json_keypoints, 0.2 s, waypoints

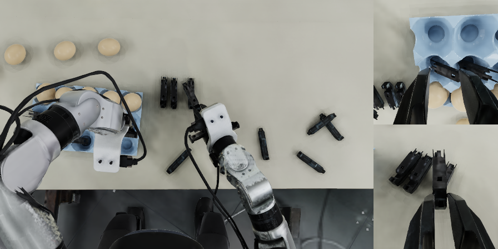R 325 -76 46, 77 39 -50, 44 -90 -3, 13. L 274 94 73, 1 -4 -100, 12 99 -4, 29. Camera 152 -2 864, 17 -6 -98, 0 -100 6
{"right": {"points": [232.4, -123.7, 106.4, 317.3, -61.4, 46.5, 332.1, -91.3, 45.6]}, "left": {"points": [272.9, 99.4, 192.5, 276.5, 118.9, 71.6, 270.6, 70.1, 73.6]}}

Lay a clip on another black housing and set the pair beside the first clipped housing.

{"right": {"points": [230.7, -113.4, 105.3, 327.1, -75.9, 43.6, 332.4, -95.2, 43.3]}, "left": {"points": [267.9, 106.8, 191.7, 266.8, 125.3, 70.7, 270.7, 77.0, 73.0]}}
